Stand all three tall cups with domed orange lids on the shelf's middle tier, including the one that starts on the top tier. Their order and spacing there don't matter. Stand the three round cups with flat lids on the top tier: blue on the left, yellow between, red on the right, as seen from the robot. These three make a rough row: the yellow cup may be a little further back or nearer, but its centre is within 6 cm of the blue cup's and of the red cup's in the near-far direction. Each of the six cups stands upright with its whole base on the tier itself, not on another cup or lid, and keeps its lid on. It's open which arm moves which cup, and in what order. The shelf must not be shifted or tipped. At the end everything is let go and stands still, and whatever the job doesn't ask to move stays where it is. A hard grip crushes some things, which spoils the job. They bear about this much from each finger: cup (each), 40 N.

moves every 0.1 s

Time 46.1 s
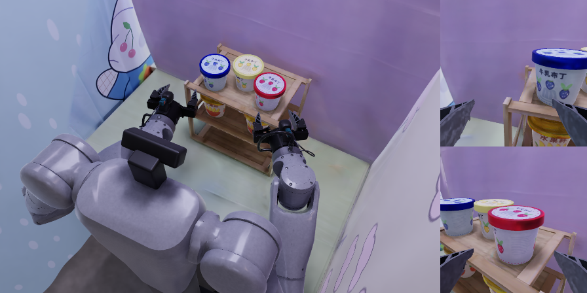C556 R543688409492514599600500508082e539716277 L477694437524514596597500476082e391712353

hold
hold
hold
hold
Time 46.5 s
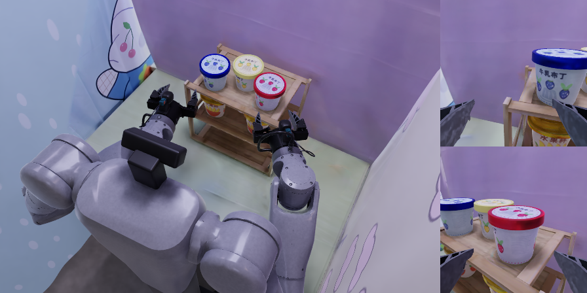C556 R543688409492514599600500508082e539716277 L477694437524514596597500476082e391712353

hold
hold
hold
hold
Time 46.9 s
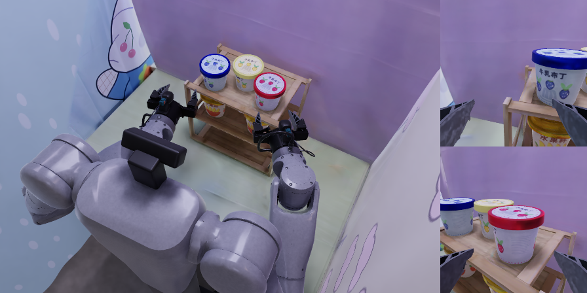C556 R543688409492514599600500508082e539716277 L477694437524514596597500476082e391712353

hold
hold
hold
hold
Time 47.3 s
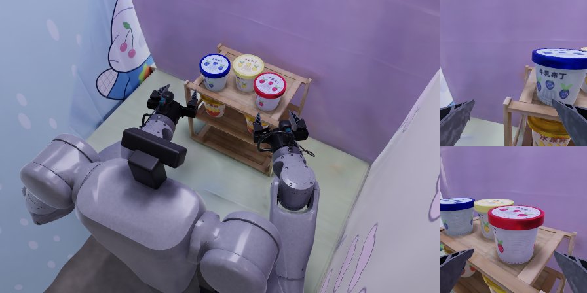C556 R543688409492514599600500508082e539716277 L477694437524514596597500476082e391712353

done
